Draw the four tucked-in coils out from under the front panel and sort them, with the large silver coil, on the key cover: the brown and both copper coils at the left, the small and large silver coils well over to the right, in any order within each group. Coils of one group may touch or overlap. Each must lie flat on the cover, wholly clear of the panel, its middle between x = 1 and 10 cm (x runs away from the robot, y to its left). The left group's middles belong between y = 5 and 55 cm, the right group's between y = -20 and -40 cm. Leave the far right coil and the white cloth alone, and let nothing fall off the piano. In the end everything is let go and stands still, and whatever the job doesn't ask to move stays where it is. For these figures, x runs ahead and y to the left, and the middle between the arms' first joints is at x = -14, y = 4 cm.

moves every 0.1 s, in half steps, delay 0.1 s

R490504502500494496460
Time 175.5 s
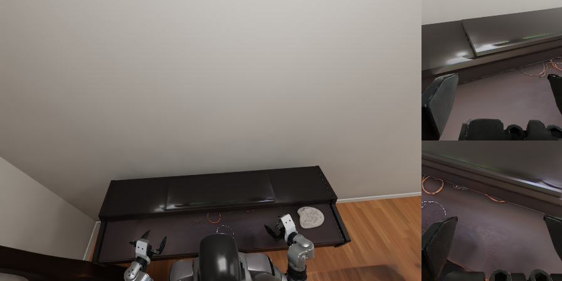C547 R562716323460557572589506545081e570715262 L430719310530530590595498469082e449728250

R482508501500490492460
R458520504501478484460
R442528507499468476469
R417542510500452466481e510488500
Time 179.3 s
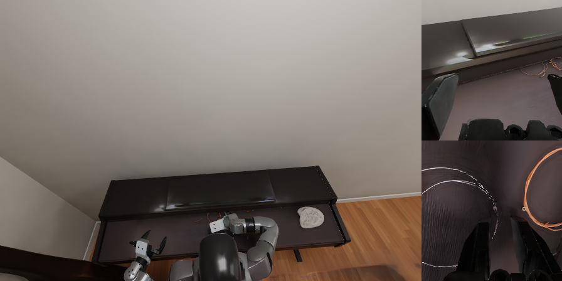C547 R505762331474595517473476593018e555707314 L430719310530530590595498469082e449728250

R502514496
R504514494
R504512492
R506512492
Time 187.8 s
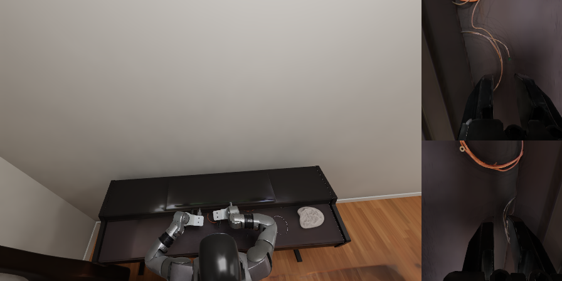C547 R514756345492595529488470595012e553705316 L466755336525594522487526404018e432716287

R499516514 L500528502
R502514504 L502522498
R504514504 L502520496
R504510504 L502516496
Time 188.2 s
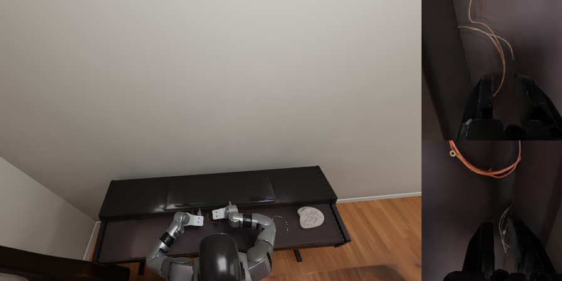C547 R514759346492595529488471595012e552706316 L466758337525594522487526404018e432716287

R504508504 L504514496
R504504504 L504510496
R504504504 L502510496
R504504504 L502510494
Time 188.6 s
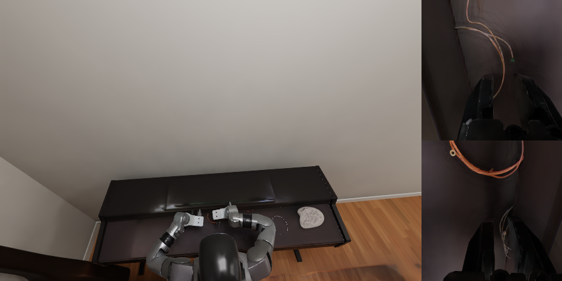C547 R514759346492596529488471595012e552707315 L466759337525594522487526404018e432717287

R504504504 L502510494
R502504504 L502510494
R502504504 L502510494
R502504504 L502510494
R502504502 L502510494
R502504502504500500488 L502510494496498498482
R502502502504500500488 L502510494496498498482
R504506498 L502510494498500500495
R504508494 L502508494
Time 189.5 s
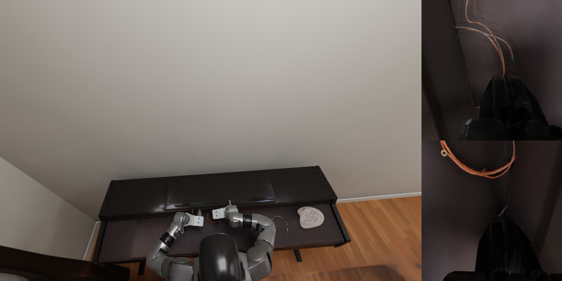C547 R513759348491595531488468594000e552707315 L466759337525594522487526404001e432717287

R504508494 L502508494
R504508494 L502508494
R507506486 L503504486
R507504478 L503500478
R508508456 L504504456
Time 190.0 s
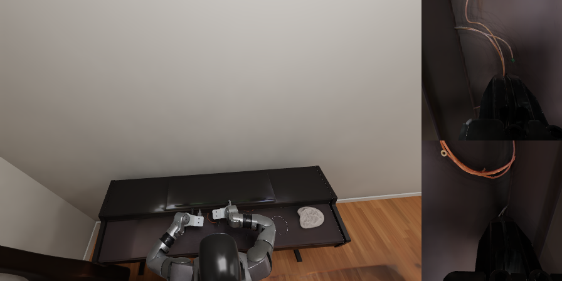C547 R513759347491594532488467594000e553707315 L466759336525594523487527404001e432717285

R513512443 L503508442
R515512435 L499508432
R517510433 L495508426500500498500
R531498427500504500500 L469494425500490500500
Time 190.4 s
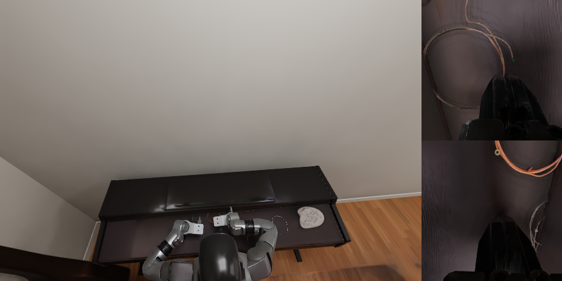C547 R515761336492595530488469594000e556710310 L466761324525594521488525404001e429715276

R547488426500506500500 L445480427500480500500
R579488439502518504500 L412478450502464500500
R600492450502528506500 L393482469506452498500
R613492473504536510500 L377488484506444498500
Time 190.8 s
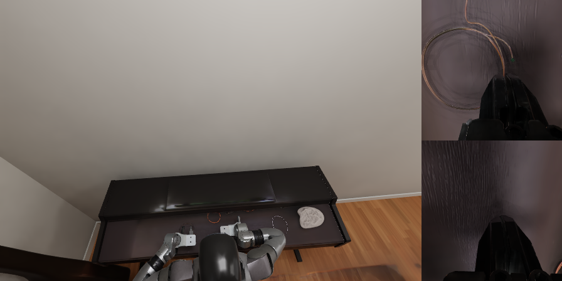C547 R530761323495596528499472596000e566711298 L451760311519596523507522403001e425709261

R614488493505536512500e571480357 L366490492506440500500
R604494511507528512500e546478372 L372496498506448500500
R601498527512522509500 L380506497504458500500
R587500530510512504500 L402512494502476500500
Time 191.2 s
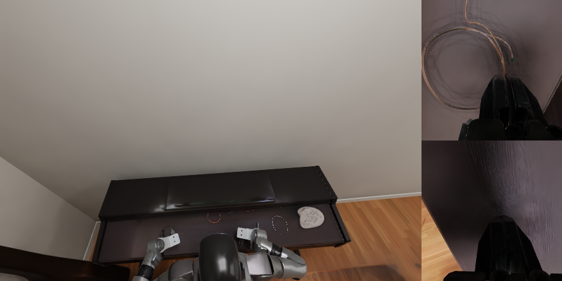C547 R550762321497595530521471593000e576708278 L429760310509595530537524410001e425704253

R569504517504506504500 L418514490500486500500
R548502510 L444510491500494498500
R534502502 L460504494
R516502497 L478502493
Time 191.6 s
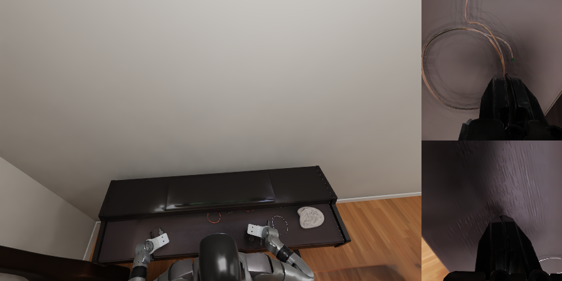C547 R559763324496594533524469592000e578704272 L418762309508595531542525413001e425704253

R508502494 L490500494
R502502492 L496500496
R502504490 L496500496
R502504490 L496500496
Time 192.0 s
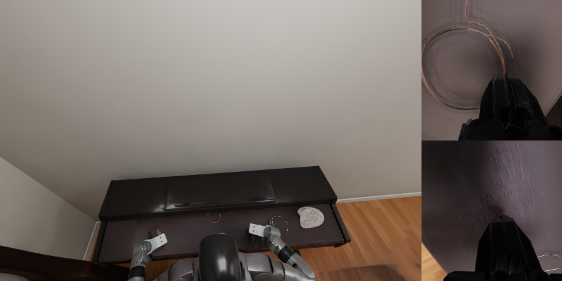C547 R560763324496594533524468592000e578704271 L417762309508595531542525413001e425704253

R502504490 L498500494
R502502492 L498500496
R500500496
hold
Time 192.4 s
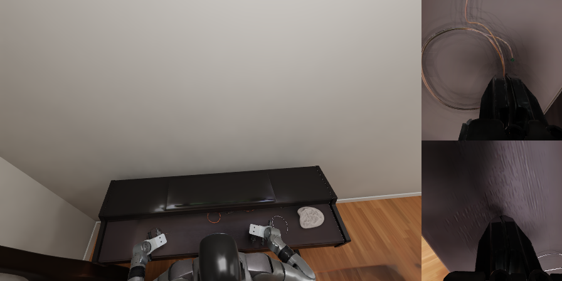C547 R561763323496595532524470592000e578703271 L417762309508595530542524413001e425704253

hold
hold
R498488500500500500514 L500486500500500500516
R498476500500500500512 L502476500500500500516
R475458511500498500509 L518452507500506500511
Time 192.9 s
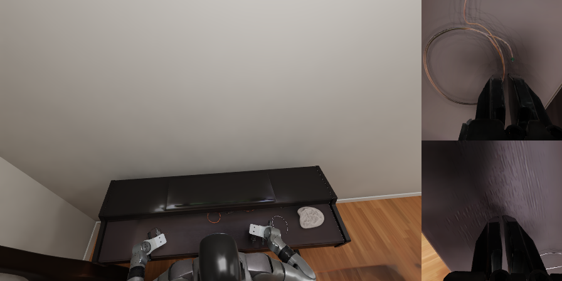C547 R560761323496595532524470592012e579703273 L417761308508595530542524412015e425703253

R455448520500494500500 L533434516502510500500
R416458536500484496500 L573442531502528498500
R392478537496474492500 L608460543504542496500
R382492543497466488500 L630480546502556494500
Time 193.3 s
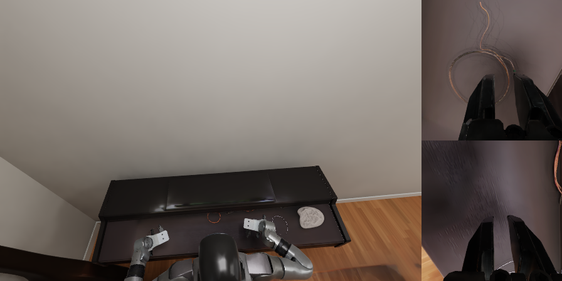C547 R543751334492593536511465593012e575704288 L430750315514594530525526407016e423700257

R384506533491464486500 L638496538498562494500
R394516533491468486500 L631504532496554494500
R402520536495474486500 L621512523494544496500
R424526533497486488500 L598518512492526500500
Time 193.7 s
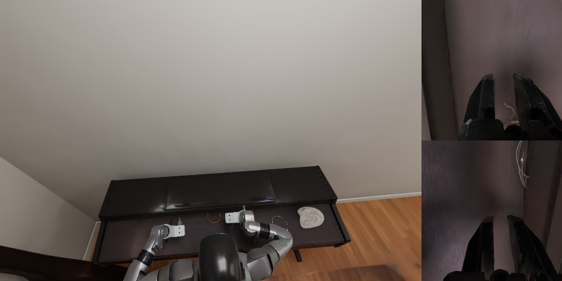C547 R523752340490595530491469595012e563707306 L452748324526593526496528404016e422703269

R438524533500494490500 L580520510492516502500
R461518526500500494500 L552518502494506502500
R471510523 L536514504
R485502517 L518508501
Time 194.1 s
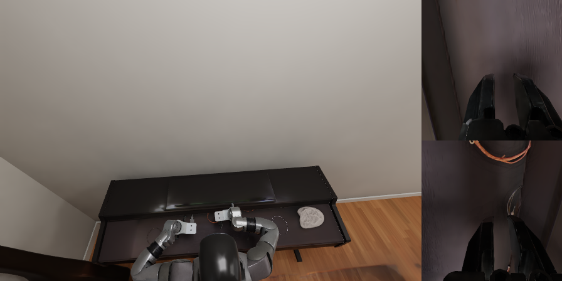C547 R516756343492596528489471595012e555709312 L460750325527594522492525403016e424707276

R489496514 L510502502
R494494510506498498500
R492492508506496500500 L504498502
R492492508506498500500 L504498504
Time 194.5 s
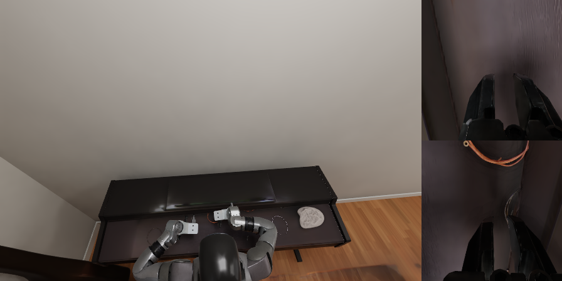C547 R516756344493596528489472595012e554709313 L461751325527594521492524403016e424708277

R492490510506498500500 L504498504
R496494508 L504498502
R498498504 L504498502
hold
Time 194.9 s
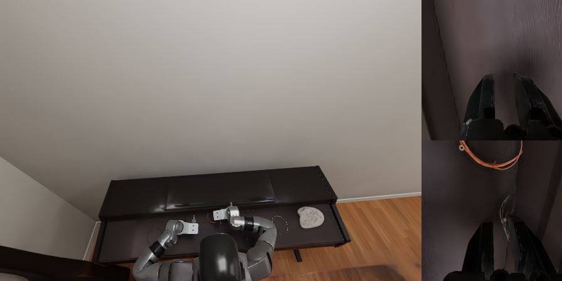C547 R515755345493595530488469594012e554709313 L461751325527594522491525404016e424708277

hold
hold
hold
R494506506
R487514511
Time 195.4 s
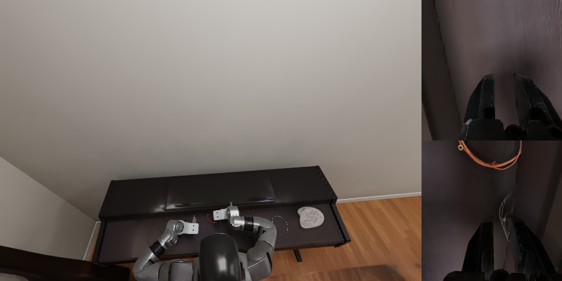C547 R515756345493595530489469594012e553709313 L462751325527594522491525404016e424708277

R489520512
R498520508
R502518502
R500514498
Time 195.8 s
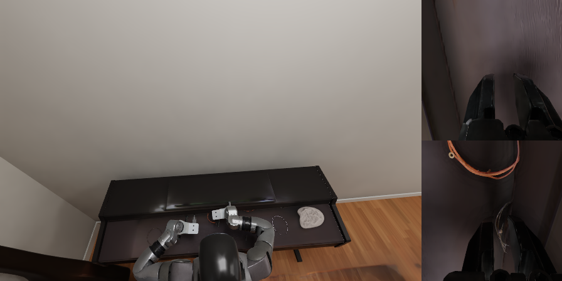C547 R513759346493595531488469594012e551711313 L462751325527594522491525404016e424708277

R500510500
R500508498
R498508498
R498506498
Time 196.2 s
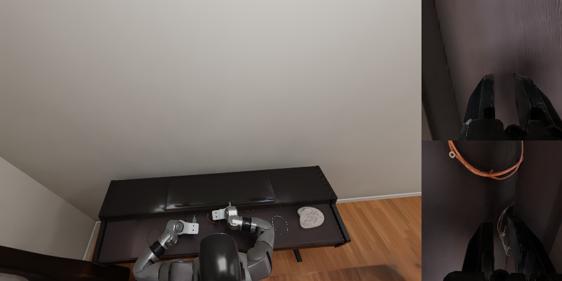C547 R513759346493595530488469594012e551711313 L462751325527594522491525404016e424708277

R498506498
R496506498
R498506498
R498506498
R496506498
R498506498
R498506498498498502488
R496506498498498502488
R500508492
R500506492
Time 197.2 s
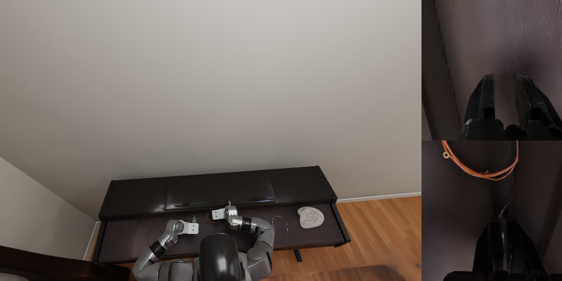C547 R513759347492594532488467594002e551711313 L462751325527594522491525404016e424708277

R500506492
R500506492
R500506492
R500506492
R503504482
R503502472
R506506448
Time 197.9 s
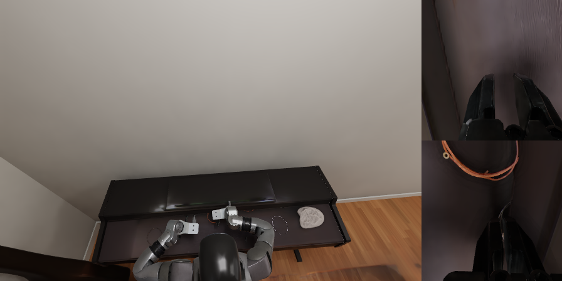C547 R513760344492595531488469594002e552712311 L462751325527594522491525404016e424708277

R511510434
R519508423
R524508417
R556496422502510502499
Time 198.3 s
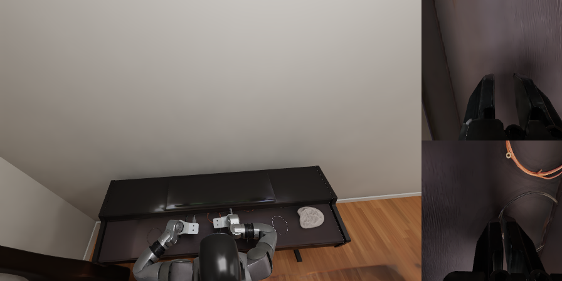C547 R516762333493595529488470595002e557714306 L462751325527594522491525404016e424708277

R581484432504518504499
R612482453504530508499
R621486473503538514499
R624492500507538514499e569478349
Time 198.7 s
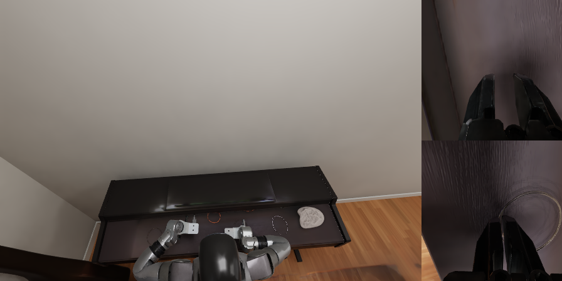C547 R536763320497596527507473596002e568713291 L462751325527594522491525404016e424708277

R615492517509532514499e542470374
R601494533512520509499
R589498530510510504499
R559500521506502502499
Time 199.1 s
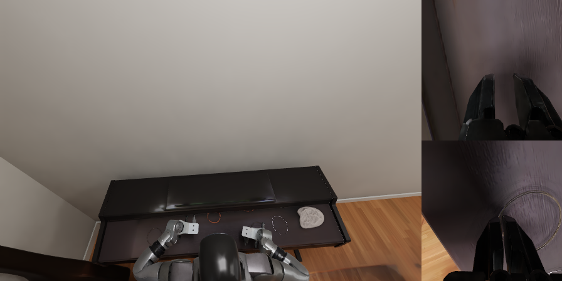C547 R555763322497595531524471592002e576709272 L462751325527594522491525404016e424708277

R544500510
R522496505
R510498498
hold
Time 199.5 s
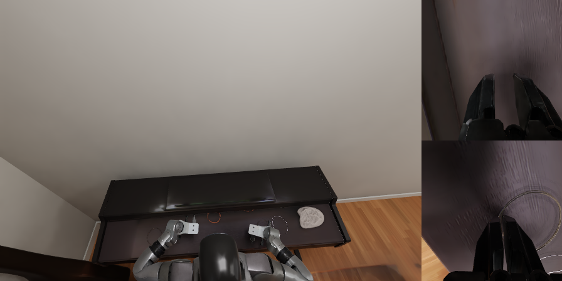C547 R560763324496594533525469592002e577706270 L462751325527594522491525404016e424708277

R502500496
R502500496
R502500496
R502500496
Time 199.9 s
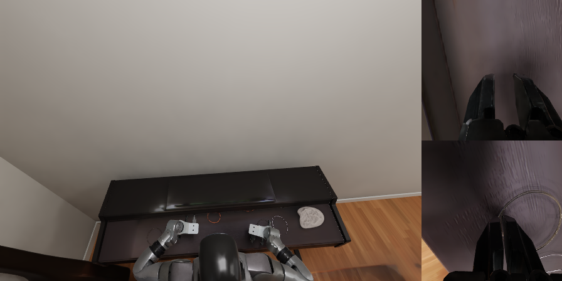C547 R560763323496594533525469592002e577706270 L462751325527594522491525404016e424708277

hold
hold
hold
hold
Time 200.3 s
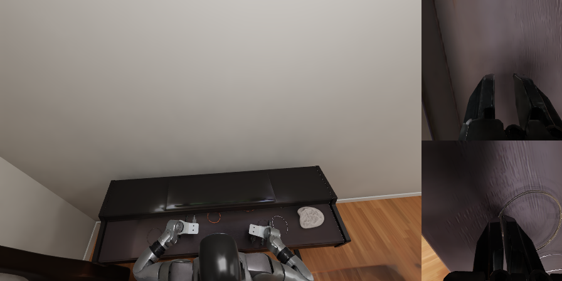C547 R560763323496595532524470592002e577705270 L462751325527594522491525404016e425709277

R500486500500500500514 L512500503500504500500
R498472502500498500511 L524498507
R483452525500488498507 L551502514498512500500
R472440549498480496500 L573504517498516500500
